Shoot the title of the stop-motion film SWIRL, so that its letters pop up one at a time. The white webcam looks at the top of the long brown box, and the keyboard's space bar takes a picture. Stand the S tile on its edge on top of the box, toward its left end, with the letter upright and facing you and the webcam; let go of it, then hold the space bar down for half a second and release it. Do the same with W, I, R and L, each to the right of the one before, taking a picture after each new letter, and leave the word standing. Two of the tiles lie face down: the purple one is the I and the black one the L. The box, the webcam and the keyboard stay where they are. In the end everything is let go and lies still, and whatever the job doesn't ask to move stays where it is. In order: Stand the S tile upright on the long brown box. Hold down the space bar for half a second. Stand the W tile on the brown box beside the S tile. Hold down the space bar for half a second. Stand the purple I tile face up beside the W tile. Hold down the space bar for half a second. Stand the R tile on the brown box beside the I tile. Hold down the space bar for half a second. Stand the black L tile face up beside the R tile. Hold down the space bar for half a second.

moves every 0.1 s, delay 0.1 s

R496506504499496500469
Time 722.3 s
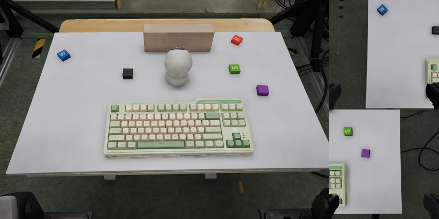C557 R590562333499588547600500503081 L425563330498587550600502501081

R493512508497491500469
R488520515496484499484
R483525522495477499500
R479527525495472498500
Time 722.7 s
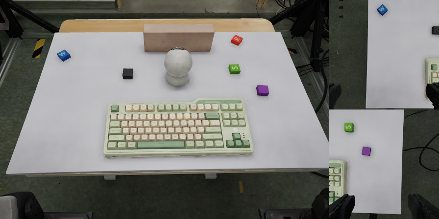C557 R589567336495591542599500513051 L425563330498587550600502501081

R478527525496470498500
R477527524496470497500
R477527523496470497500
R478528523496470496500
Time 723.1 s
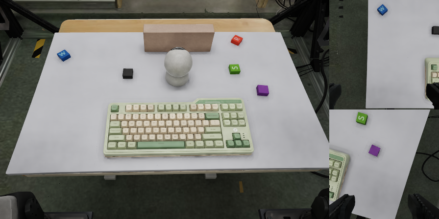C557 R583576344487594533592499539051 L425563330498587550600502501081

R479528522495470496500
R479527523495471496500
R479525523496471496500
R478522525497472495500
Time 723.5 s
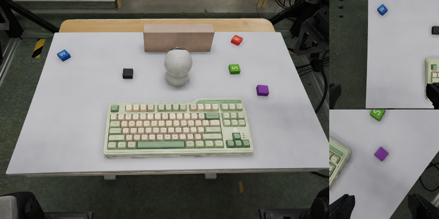C557 R577588350484597520578500563051 L425563330498587550600502501081

R478521524497472495500
R479522524497472494500
R481525524497473493500
R482526523496473493500
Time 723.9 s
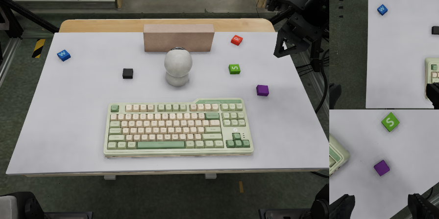C557 R570596358485598511558500581051 L425563330498587550600502501081

R482527523496473492500
R482527523497472492500
R482528521496472492500
R483527520497472492500
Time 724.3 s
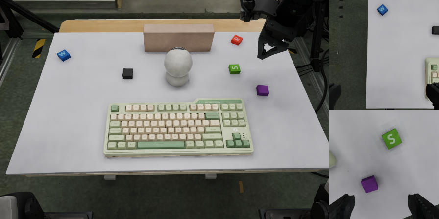C557 R563606367489599506535498594051 L425563330498587550600502501081

R485526518498474492500
R490519509497480493500
R493516508498482494500
R495513508499484495500
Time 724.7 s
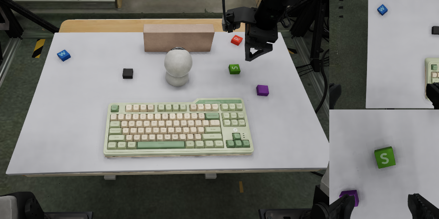C557 R559614373495600504515497599051 L425563330498587550600502501081

R495514506499485495500
R494514505498487496500
R494511503498489497500
R495509502498492497500
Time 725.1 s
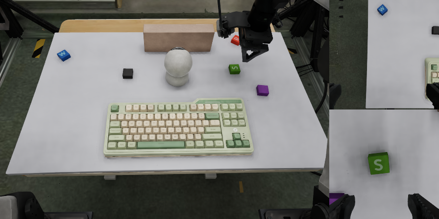C557 R557617376498600504503496600051 L425563330498587550600502501081

R497509498497493498500
R496510497497494498500
R496511496496494498500
R496512496496495498500
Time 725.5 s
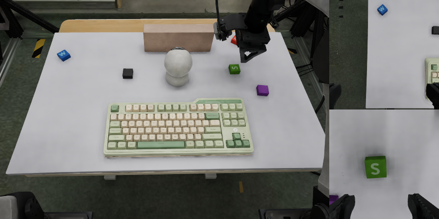C557 R557619376499600504499496600051 L425563330498587550600502501081

R496511495496496498500
R497508495496497498500
R498506495497497499500
R499506495496498499500
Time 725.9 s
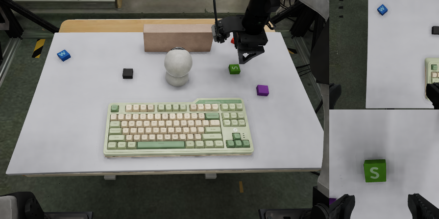C557 R556620376499600503497497600051 L425563330498587550600502501081

R499506494496498499500
R499506494496498499500
R499504494496498499500
R499502495497498499500
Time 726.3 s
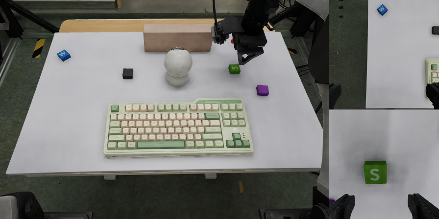C557 R556622376500600502496498600051 L425563330498587550600502501081

R500499496
R500498498
R501498499
R500498500
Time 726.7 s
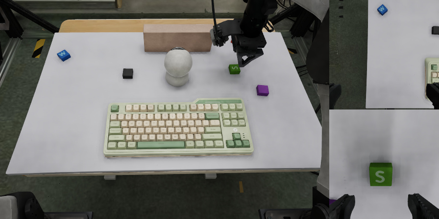C557 R556622375500600500494500600051 L425563330498587550600502501081

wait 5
R500509501
R500517501
R500523500
R501519499
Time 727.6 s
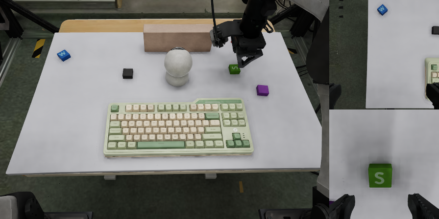C557 R556625374501600499494501600051 L425563330498587550600502501081

R500516503
R499514505
R499516504
R500519502501500500500
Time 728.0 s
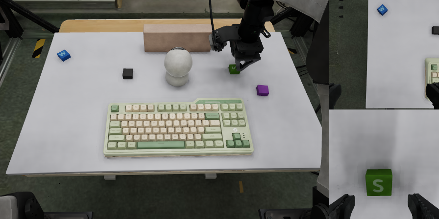C557 R556627376500600501494499600051 L425563330498587550600502501081

R500519501
R501519498
R501517498499500500500
R501517496498500500500
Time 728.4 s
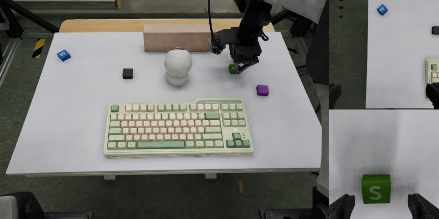C557 R556631375500600501494499600051 L425563330498587550600502501081

R501513497
R501512497
R501511497
R501511497
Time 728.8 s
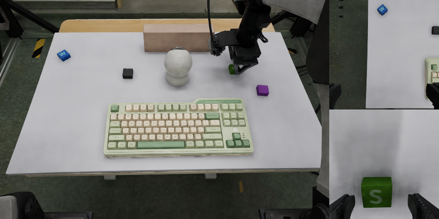C557 R556632375500600501494499600051 L425563330498587550600502501081

R501509497
R500506498
R500503500
hold
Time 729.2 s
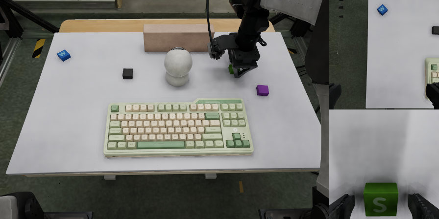C557 R556634375501600500494500600051 L425563330498587550600502501081

hold
hold
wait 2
R500499500500501500470
R500499500500500500470
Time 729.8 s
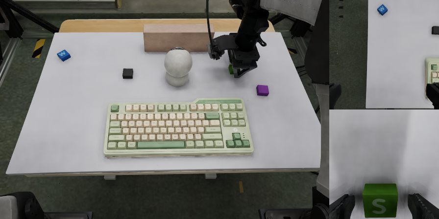C557 R556634375501600500494500600036 L425563330498587550600502501081

R500499500500500500485
R500499500500501500493
R500499500500500500493
R500499500500500500493
R500487500
R501475500
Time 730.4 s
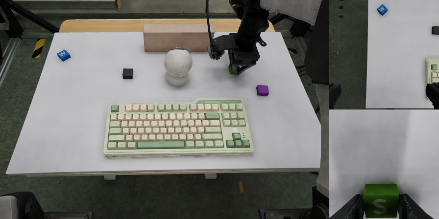C557 R556634375501600500494500600029 L425563330498587550600502501081

R514475500
R524481499501501500490
R530488496
R530488497
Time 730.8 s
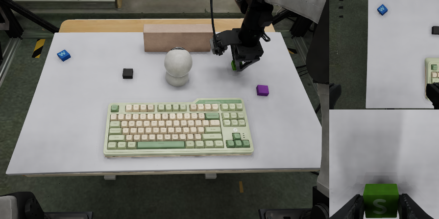C557 R560632375501600498495502600029 L425563330498587550600502501081

R519484499503499500490
R512484498504499500490
R510486497504499500490
R510488499504500500490
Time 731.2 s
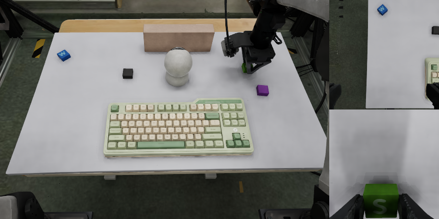C557 R566632374501600496496504600029 L425563330498587550600502501081

R509489501504500500490
R511489502504501500490
R511489501504501500490
R510489500504501500490
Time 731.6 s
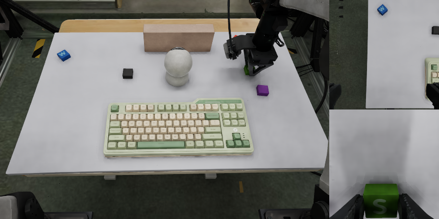C557 R568634373501600496497504600029 L425563330498587550600502501081

R508488501504500500490
R506487501504500500490
R505487502504500500490
R504487501504500500490
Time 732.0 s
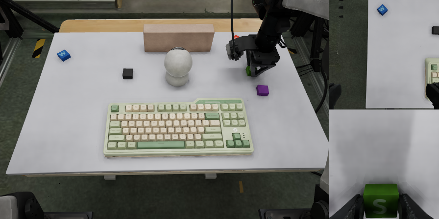C557 R569634373501600496497504600029 L425563330498587550600502501081

R504487501504500500490
R504487501504500500490
R504487501503500500490
R503487502503500500490
